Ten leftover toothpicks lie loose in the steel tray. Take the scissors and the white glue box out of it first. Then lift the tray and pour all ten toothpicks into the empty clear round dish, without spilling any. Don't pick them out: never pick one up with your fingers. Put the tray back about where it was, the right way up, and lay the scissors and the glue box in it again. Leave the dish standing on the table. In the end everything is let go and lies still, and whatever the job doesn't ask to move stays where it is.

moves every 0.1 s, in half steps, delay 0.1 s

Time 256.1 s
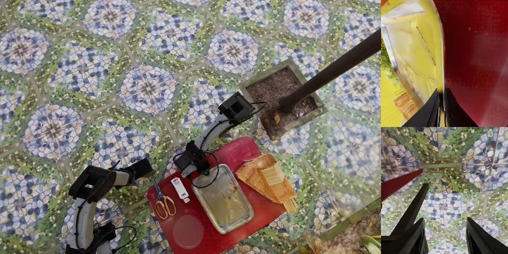C577 R409753186500600501410501456049 L522763248538576447465565568008

L491460477482500500492
L491460477482500500492
L491460477482500500492
L494462477484500501492
L500468482487498500492
L502480488489500499492
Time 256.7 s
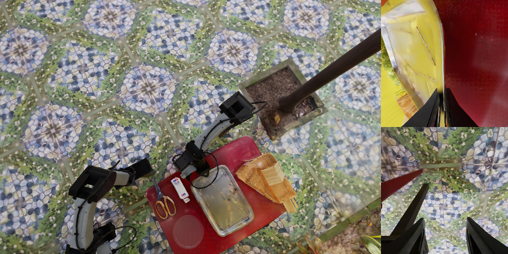C577 R409753186500600501410501456049 L521760246537574444464567565008

L501488494492500498492
L501492494495500497492
L501492494
L501494494
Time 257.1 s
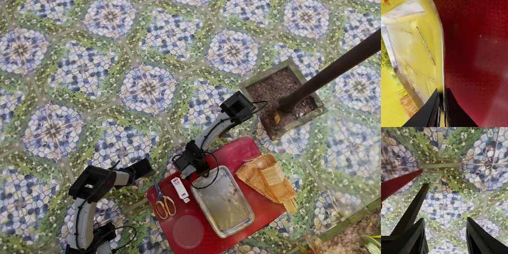C577 R409753186500600501410501456049 L521759246537573443464568564008

L500494496
L490492488490496502492
L478492482484492505492
L457488475473492513492
L437490474466492518492
L439494495465504524492
L448492513463512528492
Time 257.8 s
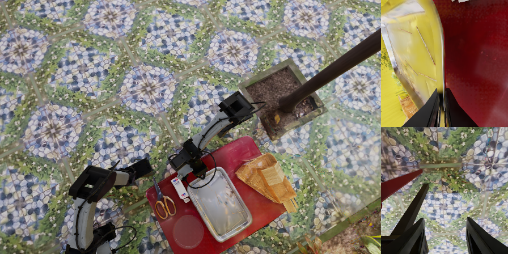C577 R409753186500600501410501456049 L515757244533569436459572556008

L473490538466522530492
L490480554469530529492
L495470549471532530492
L489470542474534532492
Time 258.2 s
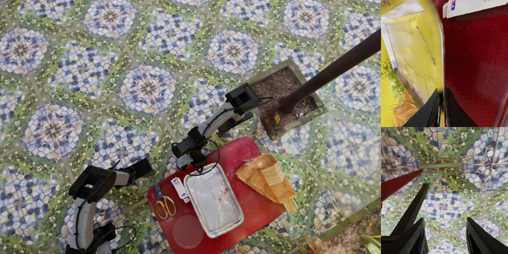C577 R409753186500600501410501456049 L513757252517564425457573553008

L479474527480528530492
L472482519485526528492
L462486512490522528492
L459490510492522528492
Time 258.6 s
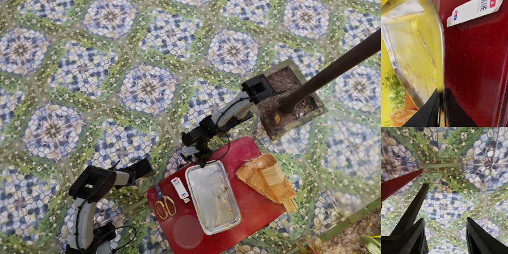C577 R409753186500600501410501456049 L515753257503557418455574550008

L457488509492520528492
L455486508492520528492
L453484507494518529492
L453484505493518530492
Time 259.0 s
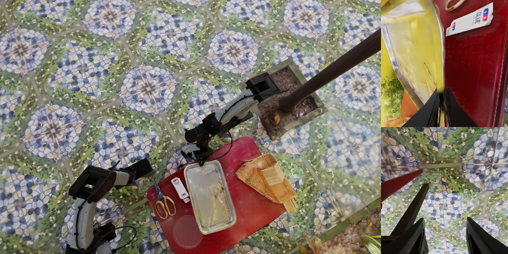C577 R409753186500600501410501456049 L513751259493554416451572550008

L451484504493516530492
L450484505493516530492
L448482504492516532492
L448480504492516532492
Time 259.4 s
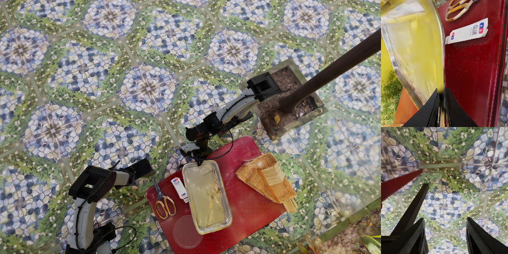C577 R409753186500600501410501456049 L510750259486551415448569550008

L451482504492516532492
L451480504493516530492
L456488506496516525492
L462494507500516518492
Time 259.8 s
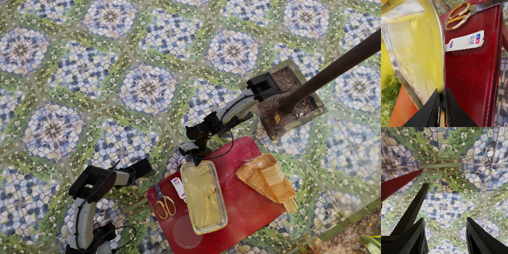C577 R409753186500600501410501456049 L507749259481548414444567550008

L468508513507522504492
L474520516514526491492
L481522519517534480492
L483516520518540473492
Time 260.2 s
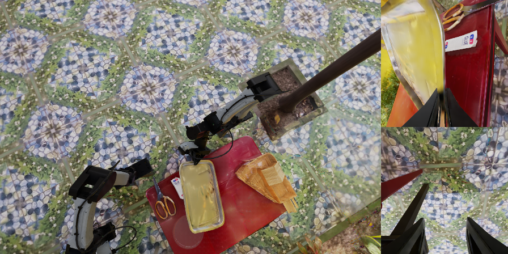C577 R409753186500600501410501456049 L506750260478550416447566553008

L488498514517544473492
L488486510514548473492
L489484508514550473492
L487484507513550471492
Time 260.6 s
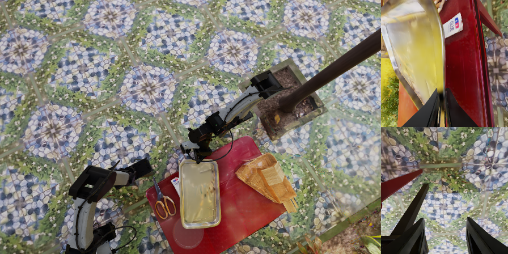C577 R409753186500600501410501456049 L510753262478563426470568567008

L485486503514550469492
L482486500511550470492
L482484495511548470492
L482486491510546467492
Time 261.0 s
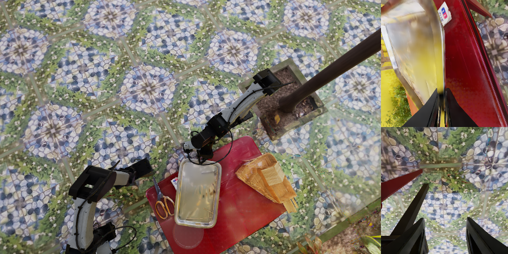C577 R409753186500600501410501456049 L513751262480573434496566575008

L478482486509542469492
L476476485509538471492
L472474485506530480492
L467476485505524491492
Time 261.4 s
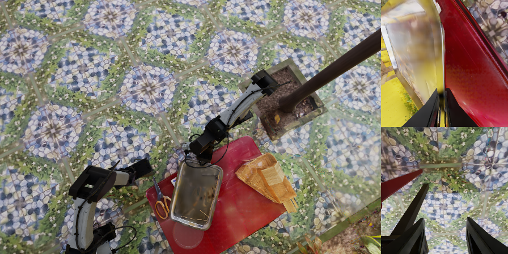C577 R409753186500600501410501456049 L514748260486579440518562577008

L470486489503516499492
L472494492502512505492
L473498495502510510492
L471496491501508512492
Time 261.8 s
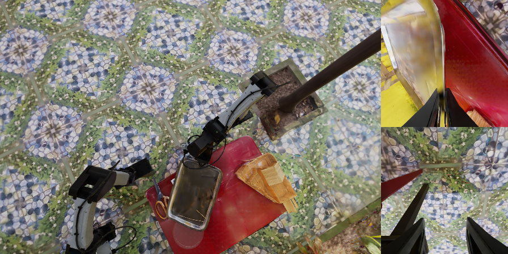C577 R409753186500600501410501456049 L514745259489581443529558576008

L469494491500506513492
L469494491500506513492
L469494491500506513492
L469494491500506513492
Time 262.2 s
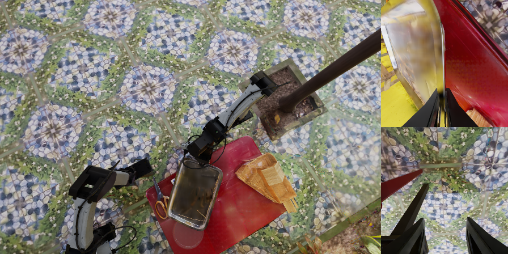C577 R409753186500600501410501456049 L514746259489581443530557576008

L467494490499506515492
L467492490499506515492
L467492490499506515492
L467492490499506515492
L467492490499506515492
L467492490499506515492
L467492490499506515492
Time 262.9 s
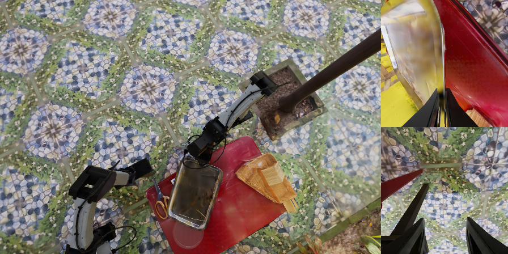C577 R409753186500600501410501456049 L514746260489582443530557576008

L472492490498504512492
L478490491497504510492
L482490491498502508492
L484492492498502508492
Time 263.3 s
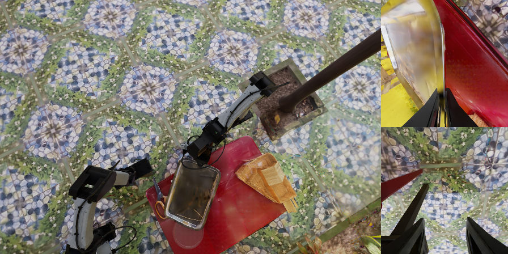C577 R409753186500600501410501456049 L512746259486582444530557576008

L486492493496502507492
L488494494496502507492
L488494494497502505492
L489494494497502505492
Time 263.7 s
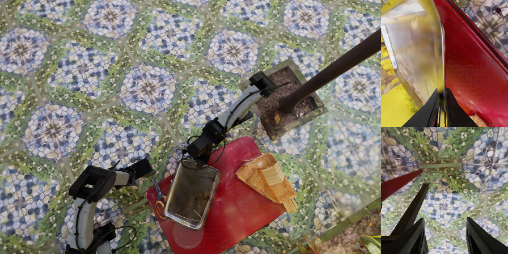C577 R409753186500600501410501456049 L512746259485582444530558576008

L489494494497502505492
L489494494499502506492
L483492489492500511492
L477490483486500518492
L473500479476498528492
L474512480468496535492
L481526485462490539492
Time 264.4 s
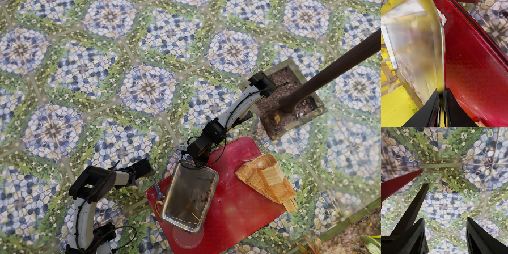C577 R409753186500600501410501456049 L510747257481577440526563573008

L481524485457484543492
L473508482453478547492
L465488480451476551492
L455464479451474555492
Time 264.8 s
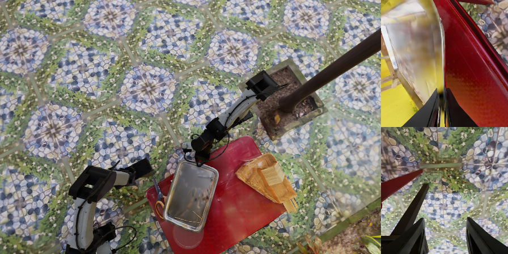C577 R409753186500600501410501456049 L510757259476567429516574565008

L450452479452472556492
L446446483456474554492
L451448486461474549492
L464454488469476542492
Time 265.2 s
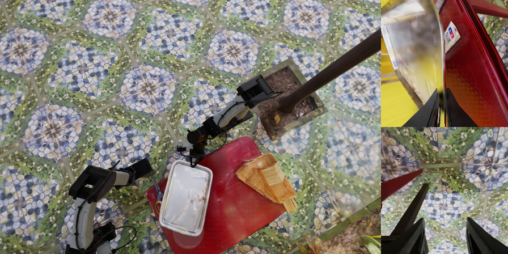C577 R409753186500600501410501456049 L503757258472550418500585552008

L474460489472480540492
L480462490476484537492
L485466494481488533492
L488468496482494531492
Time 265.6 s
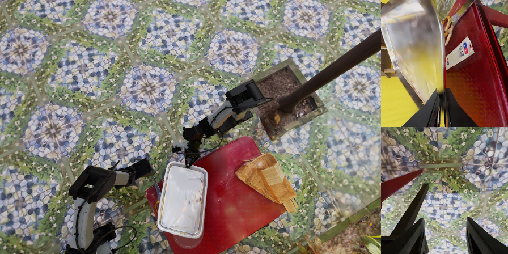C577 R409753186500600501410501456049 L496754256472536411485590541008

L492472498484496530492
L494478499484498530492
L497482501485500528492
L496484503485500528492
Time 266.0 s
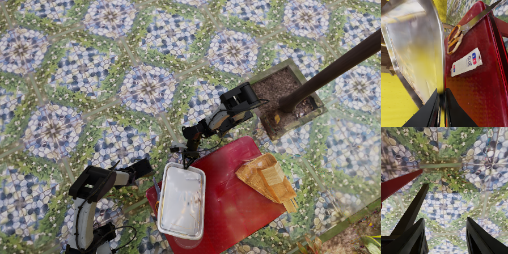C577 R409753186500600501410501456049 L494752255470527409475590535008

L496484503486502527492
L498486504489502521492
L500488504489502517492
L502488505492502511492
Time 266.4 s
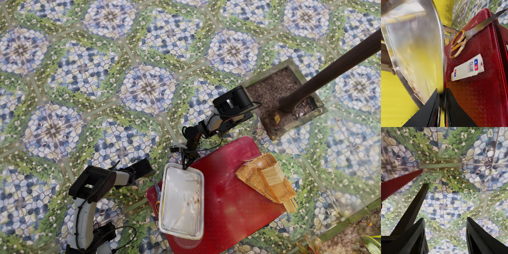C577 R409753186500600501410501456049 L493752254468521408467589532008

L503492506494502508492
L505492507496502507492
L506494510497502505492
L506498510
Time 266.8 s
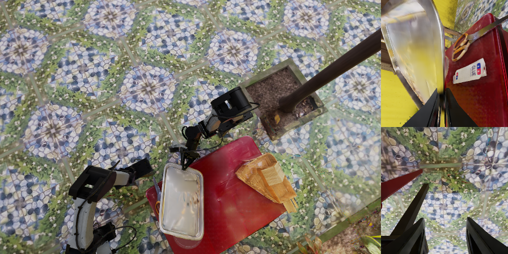C577 R409753186500600501410501456049 L492751254467518407464588530008

L506498510
L507498508
L507498508
L507498508
L507498508
L507498508
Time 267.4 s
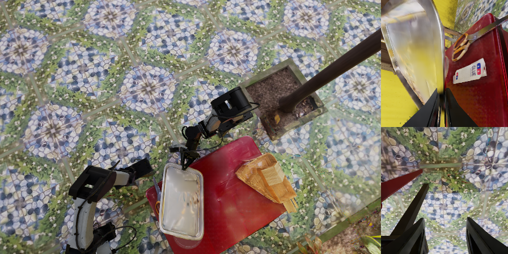C577 R409753186500600501410501456049 L493751254467518407464588530008

L505498507
L502494505
L498494504
L498496504
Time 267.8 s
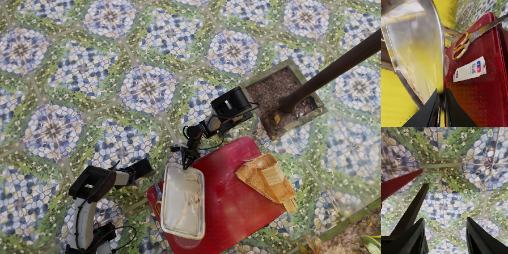C577 R409753186500600501410501456049 L494751255467518407464588530008

L498498504
hold
hold
hold
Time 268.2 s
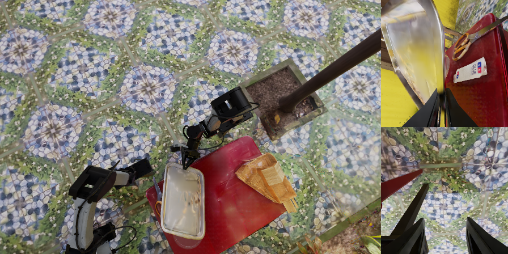C577 R409753186500600501410501456049 L494751255467517407463588529008

hold
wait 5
L504512502504500493492
L508524506510500485492
L516538513518502473492
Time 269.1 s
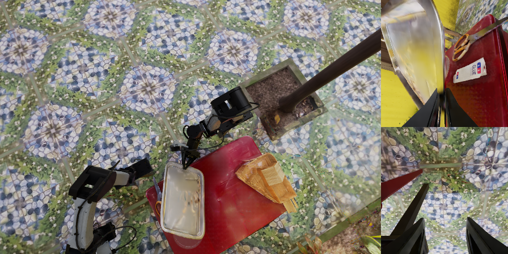C577 R409753186500600501410501456049 L493751255466517407463588530008

L523548521527502465492
L529544526534506461492
L529546531539510460492
L537546533542518459492
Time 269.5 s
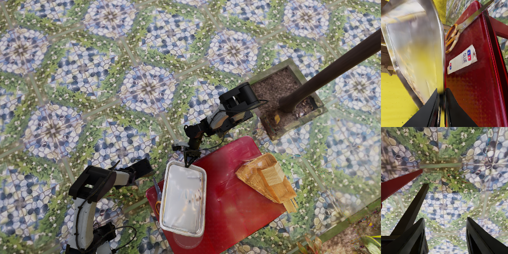C577 R409753186500600501410501456049 L496754258468530410476589538008

L544544532544522460492
L558540528544524460492
L568538524542526459492
L568532522541526456492
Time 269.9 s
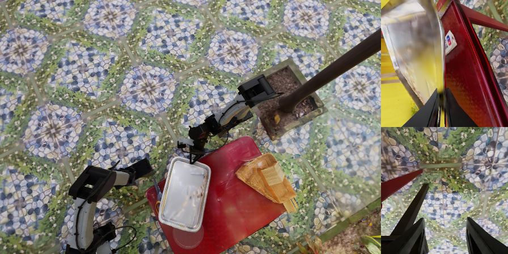C577 R409753186500600501410501456049 L503758262466550420494583555008

L560524523541526456492
L547496518541524456492
L538468513538520457492
L528438503535516459492
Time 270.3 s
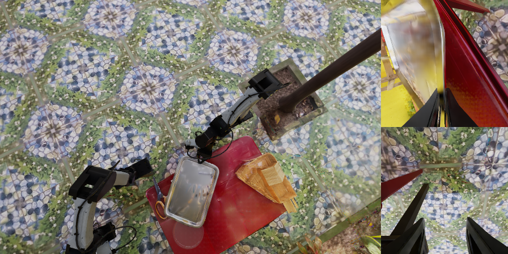C577 R409753186500600501410501456049 L513759262472570434516571568008

L525422500529512461492
L521436499523508469492
L519460503520504474492
L522492514519502481492
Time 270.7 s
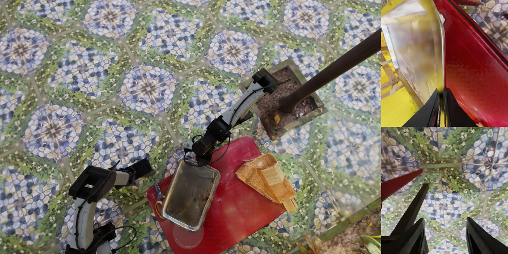C577 R409753186500600501410501456049 L512745258478577440528564572008

L521504516516500486492
L520502513512498490492
L514496507509498496492
L510492503507496499492
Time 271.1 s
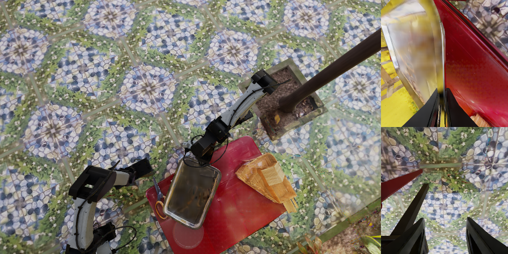C577 R409753186500600501410501456049 L514746260482581445534558574008

L508490502505496498492
L506490501504496500492
L506490501
L506488501
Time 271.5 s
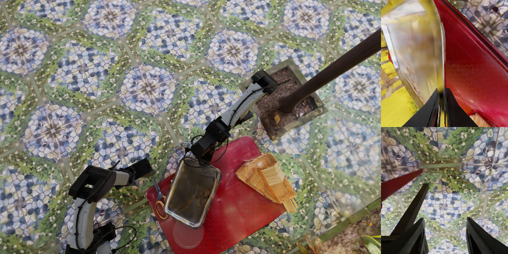C577 R409753186500600501410501456049 L514746260483582445534557575008

L506488501
L506488501
L506488501
L506488501
L506490501
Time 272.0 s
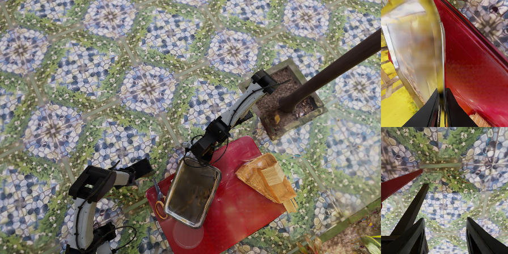C577 R409753186500600501410501456049 L514746260483582445534557575008

L504494502
L504500502
hold
hold
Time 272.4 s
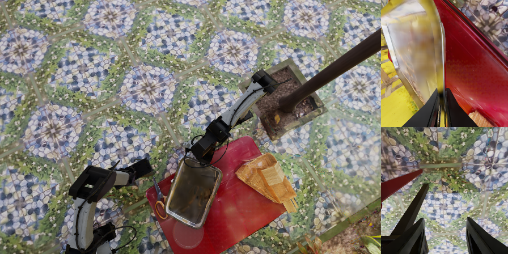C577 R409753186500600501410501456049 L515745260484582446534556575008

hold
hold
hold
hold
hold
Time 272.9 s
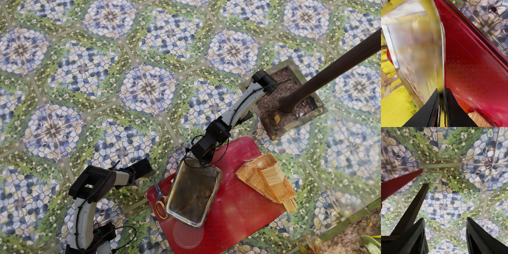C577 R409753186500600501410501456049 L515745260484583446533556576008

hold
hold
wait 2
L502498501503502499492
L501496503505502496492
